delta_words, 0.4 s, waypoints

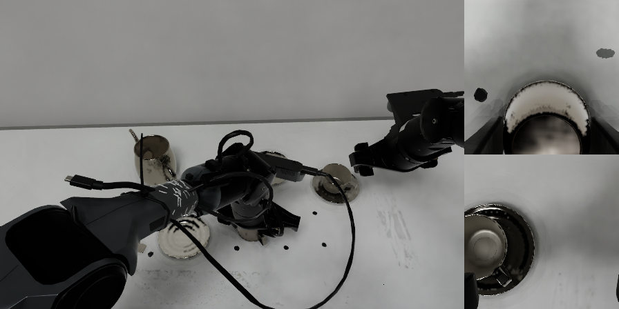R 258 522 471, -8 87 49, 99 1 15, 83. L 24 599 392, 6 97 25, 95 2 -31, 53. Camera 620, -1 72 69, 100 2 0

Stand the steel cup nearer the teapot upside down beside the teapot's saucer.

R right 1 up 1 tipaway 0 open 1 L down 2 tipnear 1 open 20
